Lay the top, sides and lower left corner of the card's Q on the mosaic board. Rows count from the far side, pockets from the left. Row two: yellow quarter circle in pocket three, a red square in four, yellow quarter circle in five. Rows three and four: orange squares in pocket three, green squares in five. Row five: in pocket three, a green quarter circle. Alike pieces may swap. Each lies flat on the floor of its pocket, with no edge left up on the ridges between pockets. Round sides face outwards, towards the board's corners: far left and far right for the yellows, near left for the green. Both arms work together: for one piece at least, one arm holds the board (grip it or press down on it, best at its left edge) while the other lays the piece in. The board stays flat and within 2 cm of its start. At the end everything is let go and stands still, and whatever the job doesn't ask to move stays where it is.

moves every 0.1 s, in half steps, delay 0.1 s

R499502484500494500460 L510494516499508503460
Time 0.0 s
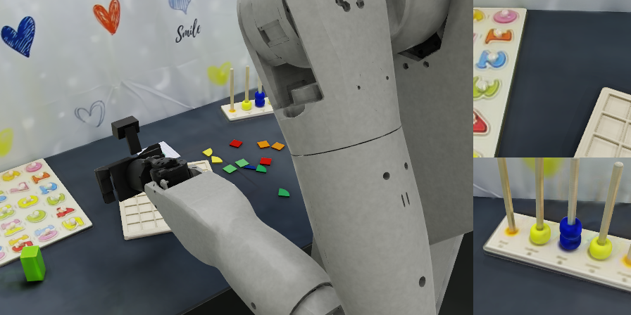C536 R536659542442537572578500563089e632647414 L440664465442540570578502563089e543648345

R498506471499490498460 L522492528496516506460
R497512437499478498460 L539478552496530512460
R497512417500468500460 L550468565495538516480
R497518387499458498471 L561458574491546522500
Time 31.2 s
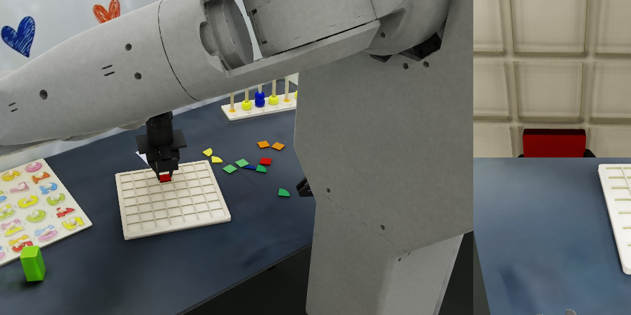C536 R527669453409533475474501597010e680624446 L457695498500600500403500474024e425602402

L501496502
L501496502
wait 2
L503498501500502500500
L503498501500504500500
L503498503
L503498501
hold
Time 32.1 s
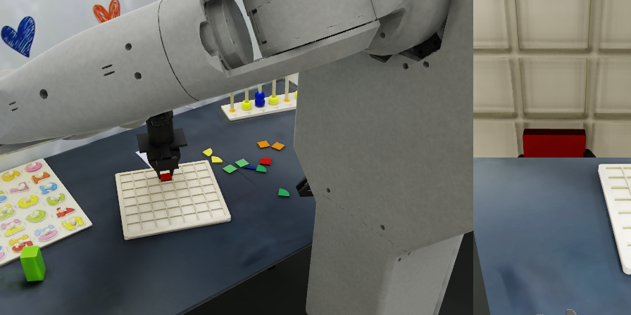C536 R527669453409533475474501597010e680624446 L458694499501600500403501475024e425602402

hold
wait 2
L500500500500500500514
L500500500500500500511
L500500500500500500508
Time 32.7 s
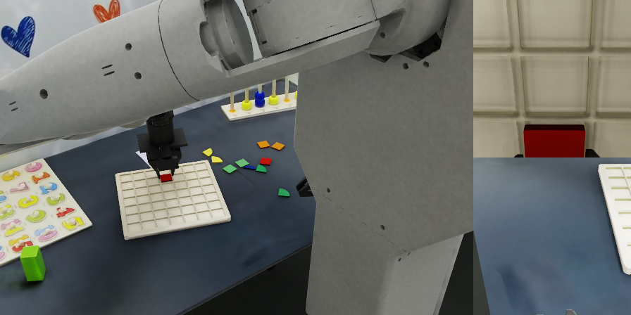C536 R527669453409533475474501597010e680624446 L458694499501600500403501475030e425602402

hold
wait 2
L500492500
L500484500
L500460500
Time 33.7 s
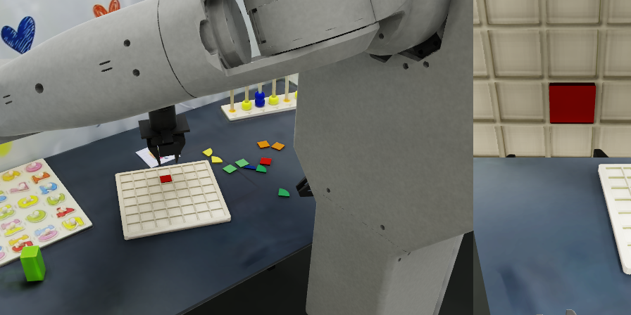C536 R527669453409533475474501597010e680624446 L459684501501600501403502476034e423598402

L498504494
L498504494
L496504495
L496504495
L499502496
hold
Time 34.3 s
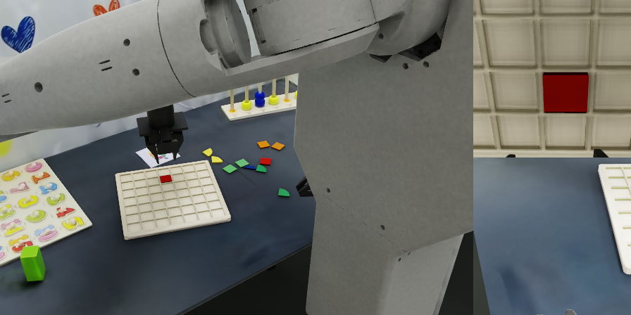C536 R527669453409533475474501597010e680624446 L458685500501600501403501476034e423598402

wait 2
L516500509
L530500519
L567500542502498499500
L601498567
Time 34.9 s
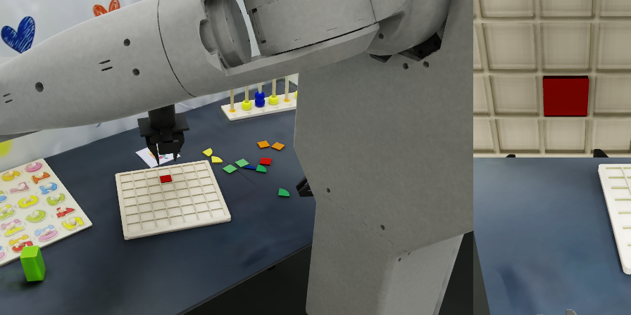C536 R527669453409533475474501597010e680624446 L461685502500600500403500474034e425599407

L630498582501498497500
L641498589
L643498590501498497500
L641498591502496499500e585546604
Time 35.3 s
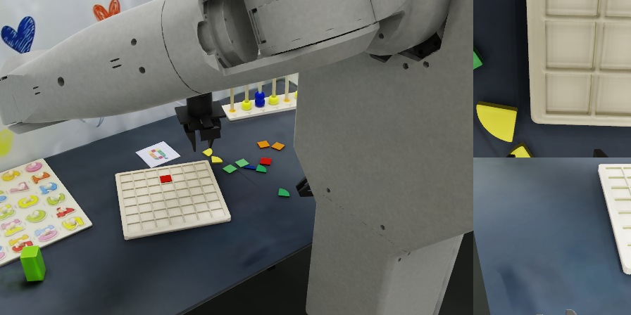C536 R527669453409533475474501597010e680624446 L483685516500600501404500472034e434605423

L637498586e588546597
L637500580501496497500e593540593
L622502570e586530583
L606504563501498497500e579524570
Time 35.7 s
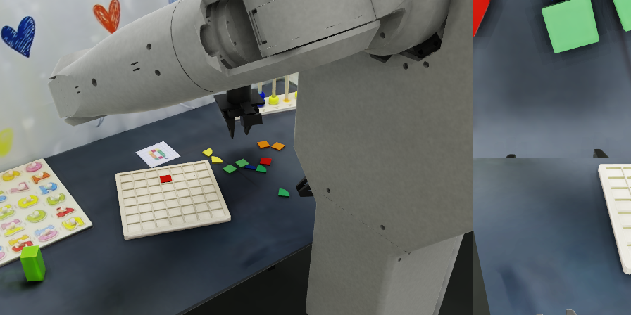C536 R527669453409533475474501597010e680624446 L504686530500600501405500469034e447611438

L569520540
L537536521
L509538507
L498534501
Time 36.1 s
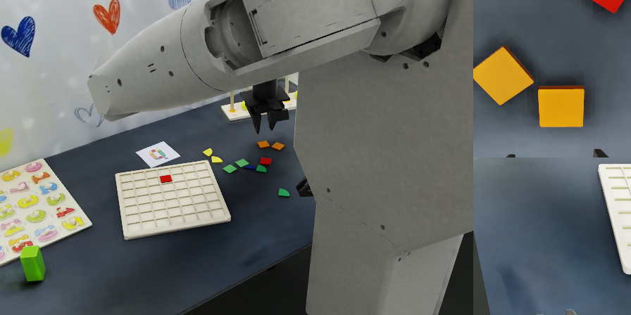C536 R527669453409533475474501597010e680624446 L513690536500600501405500469034e456614445

L505514502
L505502502
L508496504
L506496506
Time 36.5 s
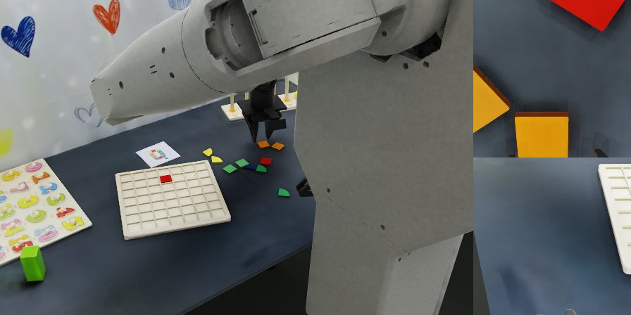C536 R527669453409533475474501597010e680624446 L513693535500600500405500468034e457615444

L506496506
L506496504
L504496505
hold
hold
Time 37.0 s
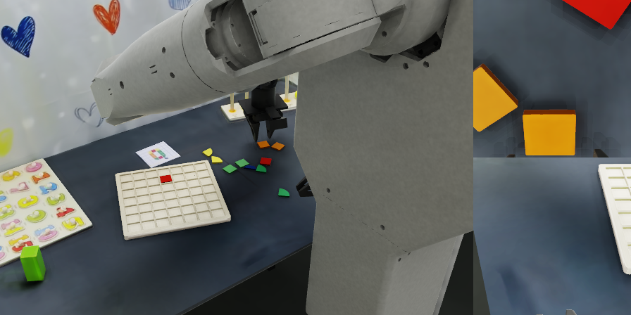C536 R527669453409533475474501597010e680624446 L513693535500600501405500468034e458616444

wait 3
L503508497500498500500
L506516494
L508516493
L506518494
L504518494
L502514495e510516492
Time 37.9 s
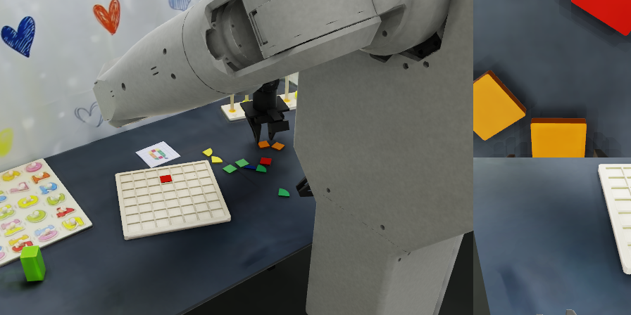C536 R527669453409533475474501597010e680624446 L514695535500600502405501468034e459617444

L502514495e512516492
L506518494
L502514495
L501508497
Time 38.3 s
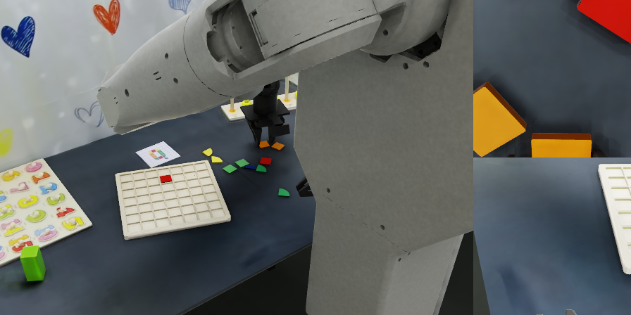C536 R527669453409533475474501597010e680624446 L515697535500600502406501467034e460619443

L501504497
L501504497498500501486
L501504496498500501486
L503504497499500498491
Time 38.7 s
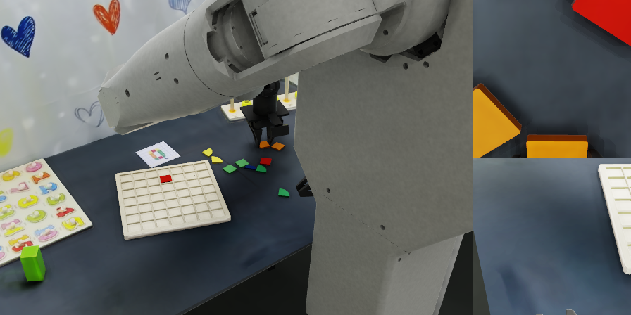C536 R527669453409533475474501597010e680624446 L514697535499600501405499467023e460619443

L506502498
L506504498
L503504497
L503504497500500500507
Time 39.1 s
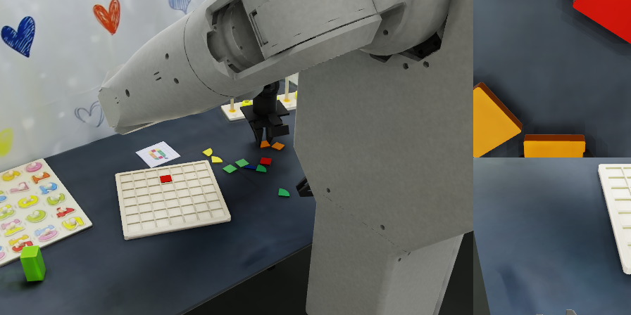C536 R527669453409533475474501597010e680624446 L514697535500600501405500468024e460619443

L501502497
L501502497
L501502497
L501502497
L501502497
L501502497
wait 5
L496496499
L492492501
L492474501
L494456502
L469446490
L442448478501500502500
L429458478
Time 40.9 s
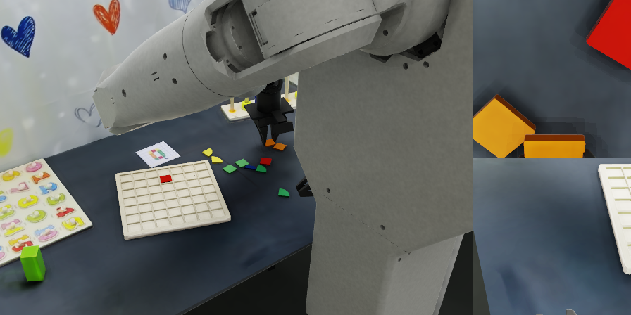C536 R527669453409533475474501597010e680624446 L517693531503600500405503469024e457618441

L419476473502500506500
L425484467
L429486459
L423488461499502504500
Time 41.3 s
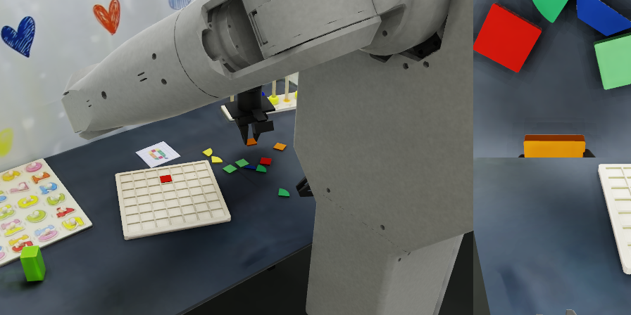C536 R527669453409533475474501597010e680624446 L505689525502600500405502469024e448615433

L419488460
L422486463
L420486464503502503500
L420486464
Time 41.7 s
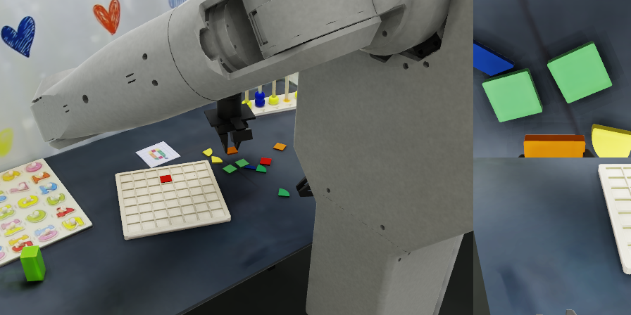C536 R527669453409533475474501597010e680624446 L492689515502600500404502471024e438612422

L417486463e453464451
L417486463501500504500e456462452
L416482465
L418482465502502506500
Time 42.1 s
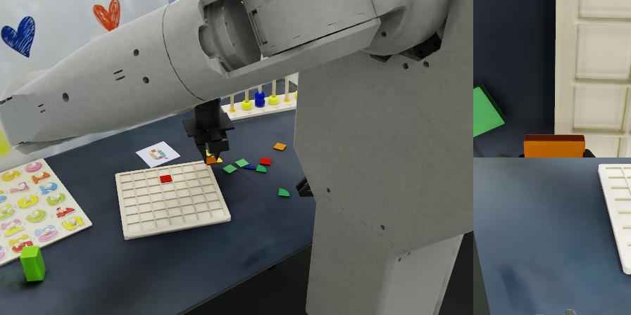C536 R527669453409533475474501597010e680624446 L481690507502600499404502473024e432608414

L420482464
L419484462
L422484463501502504500
L422486463
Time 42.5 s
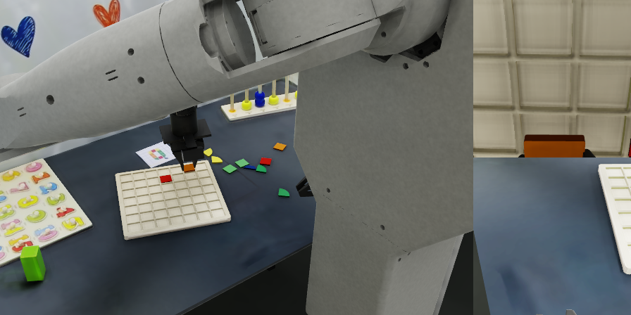C536 R527669453409533475474501597010e680624446 L468689497502600499403502475024e426603402

L428484470e473462459
L439484477e476464468
L444482485
L456482494
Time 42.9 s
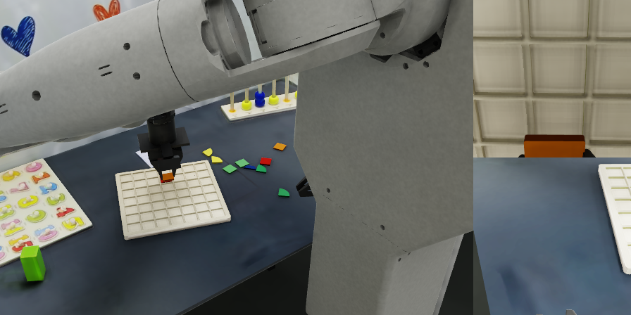C536 R527669453409533475474501597010e680624446 L459689491502600499403502475024e423599396

L467492497501502504500
L475498500
L477502501
L479504501
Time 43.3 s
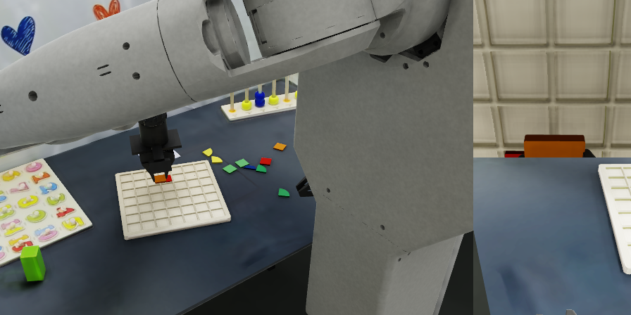C536 R527669453409533475474501597010e680624446 L456689490502600500403502476024e422598393

L477500501
L484502501e496490501
L486504503e497492503
L486504507
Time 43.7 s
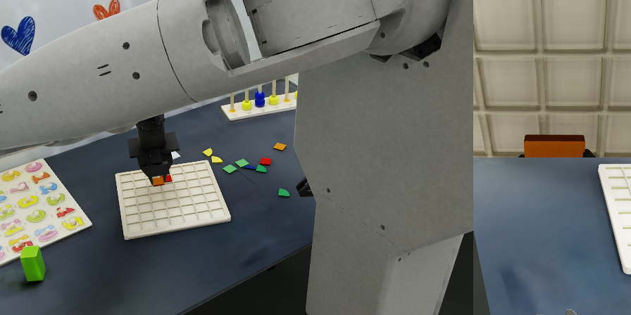C536 R527669453409533475474501597010e680624446 L455692488502600499403502476024e422599393

L483496512
L486488513
L489488512
L489488512
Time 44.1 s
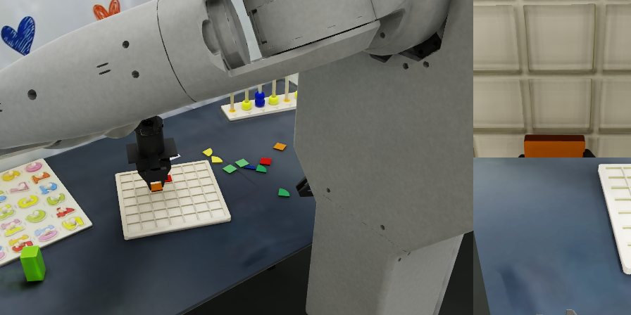C536 R527669453409533475474501597010e680624446 L454693488501600499403501476024e422598393

L489488512
L491490511
L493492509
L494494506
L495496504
L496498501
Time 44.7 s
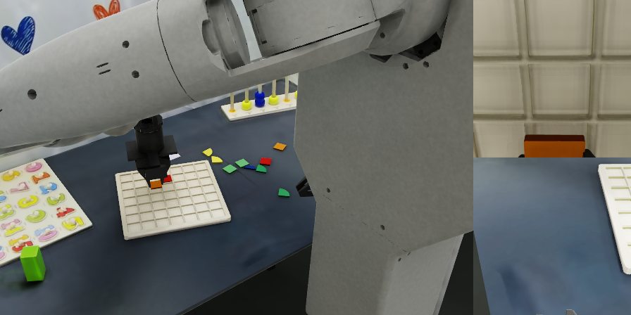C536 R527669453409533475474501597010e680624446 L453692489501600500403501476024e422598393

hold
hold
L499506498
L501512497
L501516496
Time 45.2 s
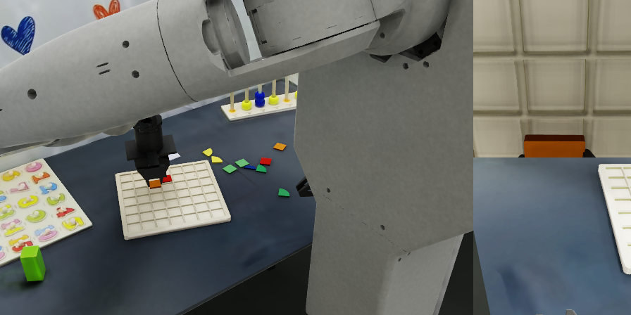C536 R527669453409533475474501597010e680624446 L452692489500600500403500476024e422598393

L502516495
L504512494
L506510494
L505506496
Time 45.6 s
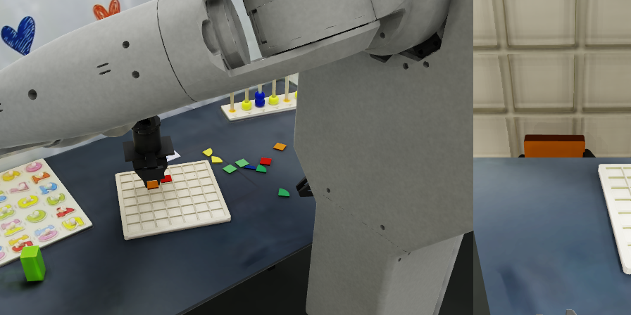C536 R527669453409533475474501597010e680624446 L451693490499600501403500476024e422599393

L505504496
L505504496
L503504497
L504502499
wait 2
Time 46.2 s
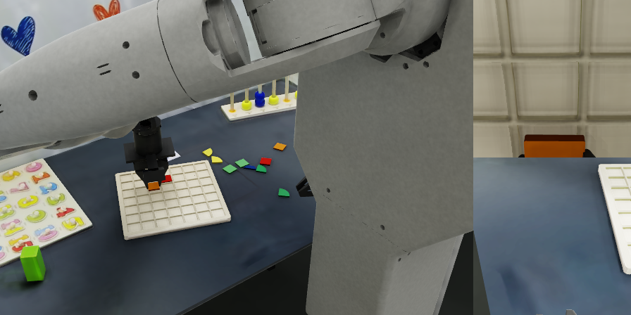C536 R527669453409533475474501597010e680624446 L452694489500600501403500476024e422599393

hold
L502500499
L506500498
L506500498
L506500498
L506500500
L504500499
hold
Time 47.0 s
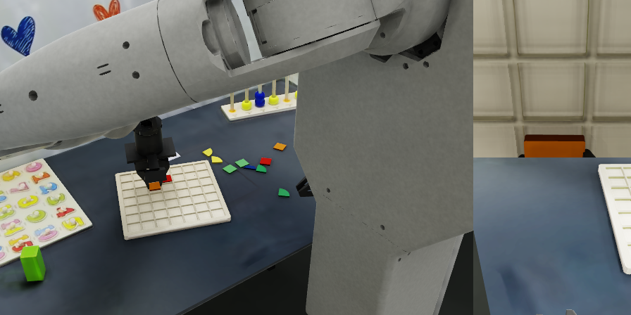C536 R527669453409533475474501597010e680624446 L452694489500600501403500475024e422599393

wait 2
L499500496
L494500496
L492500496
L492500494
L492500496
L490500497
L493500498
L495500498
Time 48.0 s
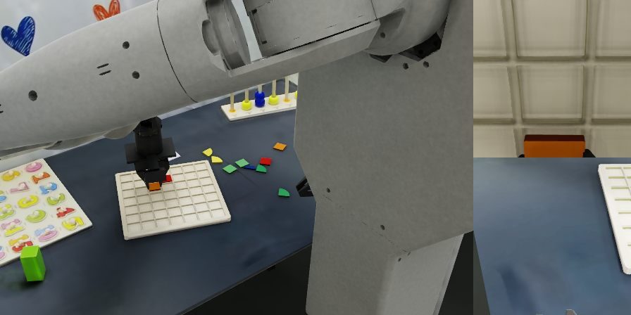C536 R527669453409533475474501597010e680624446 L452694489500600501403500476024e422599393

L495500498
L495500498
L496500499
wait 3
L503500501
L503502503
L504502505
L506502506
L505502502
L505502502
L505502502
L505502502
L505502502
L503502503
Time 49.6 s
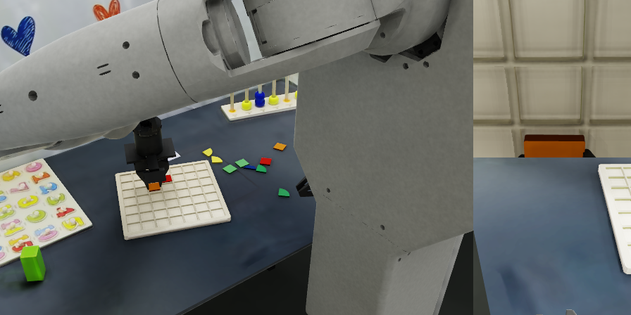C536 R527669453409533475474501597010e680624446 L452694489500600501403500476024e422599393

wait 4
L497498499
L496496499
L494494500
L492492501
L494494500
L496496501
L496496499
L496496499
L496496501
L496498499
hold
L497500499500500500514
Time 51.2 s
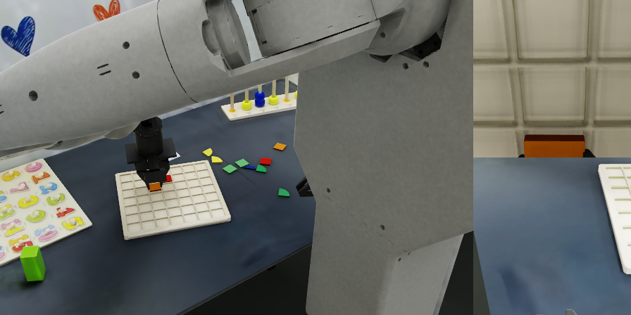C536 R527669453409533475474501597010e680624446 L452694489500600500403500476024e422599393

L498500501500500500512
L500500500500500500508
hold
hold
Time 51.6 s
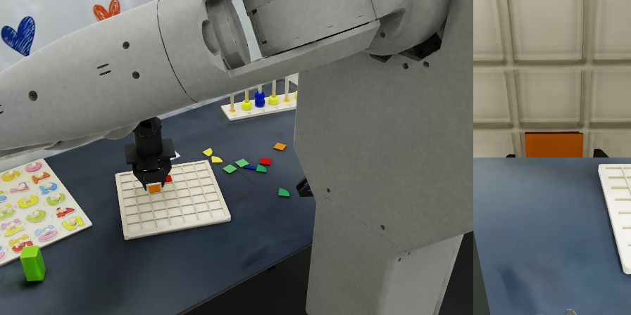C536 R527669453409533475474501597010e680624446 L452694489500600500403500476034e422599393

hold
L500492500
L501482502
L498460501
L498442501
L497456503
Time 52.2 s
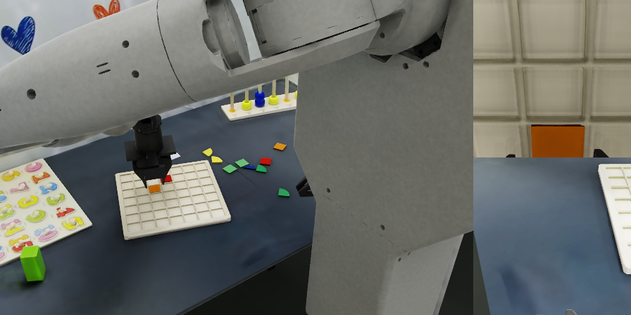C536 R527669453409533475474501597010e680624446 L453689488501600499403501476034e421597392

L493480504
hold
hold
hold
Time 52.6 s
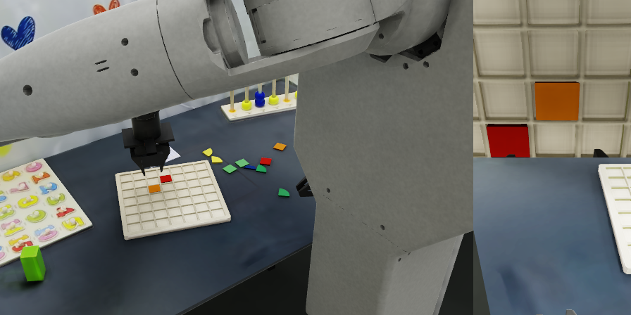C536 R527669453409533475474501597010e680624446 L452685490501600501403501476034e420595392

hold
hold
L509500514500496500500
L519500525500490500500
L545502556502480499500
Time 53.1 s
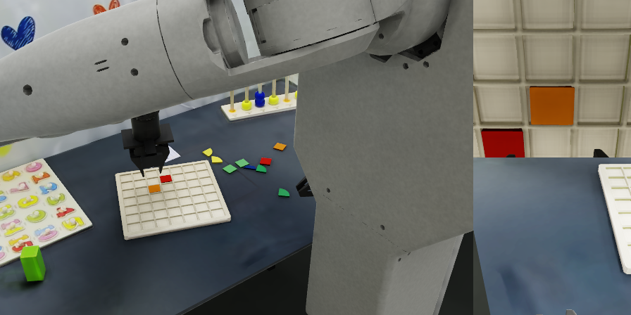C536 R527669453409533475474501597010e680624446 L452686490500600500404500472034e421596395

L570500586502474499500
L590498609501470497500
L600498618503468497500
L593500610501468497500e564556599
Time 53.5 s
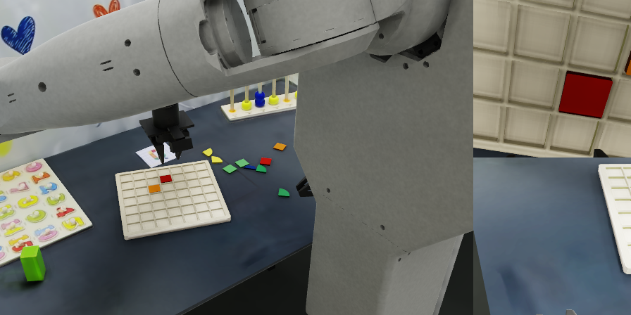C536 R527669453409533475474501597010e680624446 L464685508500600501412500452034e427601409

L585502600501470497500e567556591
L579514581501474496500
L568520563499478498500
L545530539497486499500
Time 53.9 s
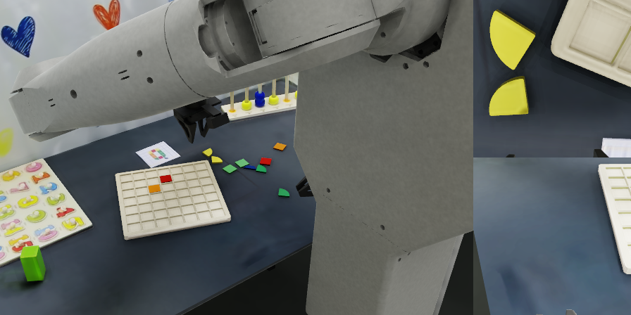C536 R527669453409533475474501597010e680624446 L476685523500600502422501438034e436608423

L527538524499492498500
L510534509
L501528502
L503514501
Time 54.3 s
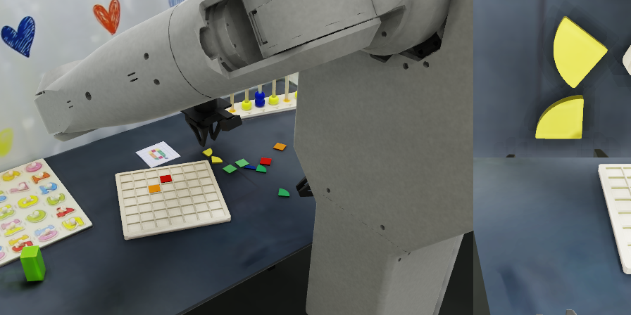C536 R527669453409533475474501597010e680624446 L480692527500600501426501433034e441612428

L503506501
L505502502
L505500502
L505500502
hold
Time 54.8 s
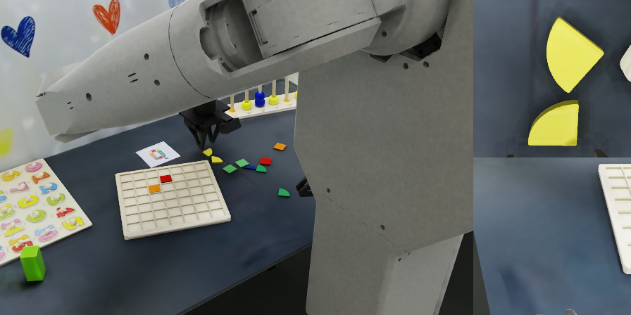C536 R527669453409533475474501597010e680624446 L480692527501600501426501433034e441612428

hold
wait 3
L501506497
L503512497
L503512497
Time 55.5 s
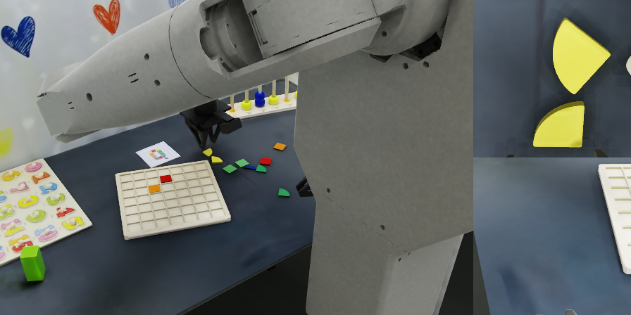C536 R527669453409533475474501597010e680624446 L480693527501600501426501433034e442612428

L505512496
L505512496
L505510496
L503508497
